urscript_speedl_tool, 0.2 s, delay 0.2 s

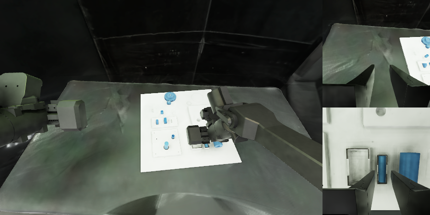R 176 488 216, -2 97 24, 100 0 9, 22. L -252 283 205, 2 66 75, 100 -2 0, 21. Camera 551, 0 81 59, 100 1 0

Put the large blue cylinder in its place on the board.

speedl(in_tool([-0.034, 0.079, -0.006, -0.04, 0.01, 0.13]), a=5) # right
rq_move(186) # right
speedl(in_tool([0.000, 0.000, 0.000, 0.00, 0.00, 0.00]), a=5) # left
rq_move(192) # left
